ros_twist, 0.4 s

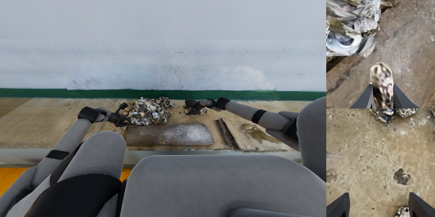R 540 -124 93, 21 59 -78, 95 5 30, 50. L 419 280 112, 18 -65 -74, -71 -61 36, 16. Base. Camera 66 60 612, 70 0 -72, 0 -100 0

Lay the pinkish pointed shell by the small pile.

right_twist: {linear: {x: -0.038, y: 0.108, z: 0.035}, angular: {x: 0.16, y: -0.33, z: 0.24}}
right_gripper: {position: 0.050}
left_twist: {linear: {x: 0.025, y: -0.139, z: 0.021}, angular: {x: -0.20, y: 0.29, z: -0.29}}
left_gripper: {position: 0.000}
cmd_vel: {linear: {x: 0.000, y: 0.000}, angular: {z: 0.000}}
